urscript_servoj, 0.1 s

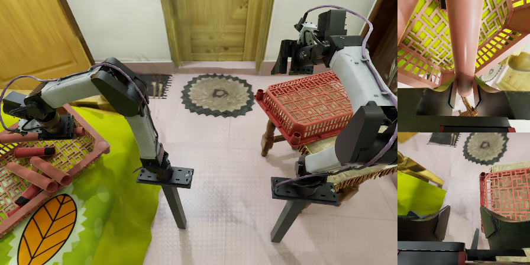R joints 5 64 71 -42 -25 1, 299 -151 292, 70 48 -53, 41 -88 -26, 71. L joints 94 89 74 -49 20 -21, 47 591 163, 32 42 -85, 86 24 45, 33. Camera -406 2 720, 66 16 -73, 16 -98 -7
servoj([0.0866, 1.1128, 1.2340, -0.7354, -0.4283, 0.0243]) # right
rq_move(48) # right
servoj([1.6400, 1.5617, 1.2927, -0.8598, 0.3569, -0.3644]) # left
rq_move(159) # left

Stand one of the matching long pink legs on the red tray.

servoj([0.1687, 1.0796, 1.1014, -0.3771, -0.5695, 0.1021]) # right
servoj([1.6130, 1.3868, 1.1744, -0.8231, 0.5242, -0.1915]) # left
rq_move(255) # left
